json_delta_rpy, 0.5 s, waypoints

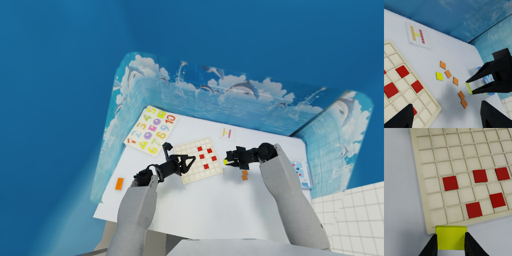R 431 -109 117, 7 64 -76, 99 6 14, 23. L 432 71 179, 52 -80 -30, -45 -56 70, 59. Base. Head 0 60. Camera 162 59 913, 50 0 -87, -2 -100 -1

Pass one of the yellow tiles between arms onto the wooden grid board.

{"right": {"position": {"x": 4.8, "y": 26.7, "z": 16.6}, "rotation": {"roll": 14.6, "pitch": -3.9, "yaw": 3.1}, "grip": 0.23}, "left": {"position": {"x": -2.0, "y": -54.4, "z": -28.5}, "rotation": {"roll": -12.8, "pitch": 3.6, "yaw": -11.4}, "grip": 0.66}}
